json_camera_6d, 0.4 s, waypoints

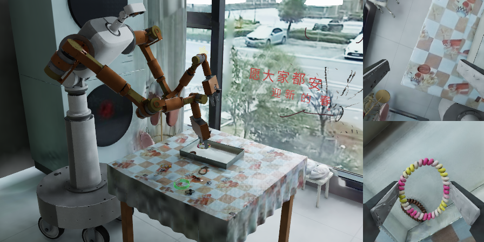R 122 126 2033, 23 88 41, 32 33 -89, 56. L 206 -116 2293, 27 94 22, -36 31 -88, 84. Camera 881, 0 -94 -34
{"right": {"position": [0.122, 0.126, 2.033], "rotation": [0.919, -0.336, 0.207, 0.321, 0.332, -0.887], "gripper": 0.056}, "left": {"position": [0.206, -0.116, 2.293], "rotation": [0.894, -0.159, -0.418, -0.356, 0.313, -0.880], "gripper": 0.084}}

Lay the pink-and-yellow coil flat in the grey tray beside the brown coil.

{"right": {"position": [0.123, 0.121, 2.042], "rotation": [0.920, -0.334, 0.205, 0.318, 0.330, -0.889], "gripper": 0.052}, "left": {"position": [0.206, -0.116, 2.293], "rotation": [0.894, -0.158, -0.420, -0.357, 0.314, -0.879], "gripper": 0.084}}
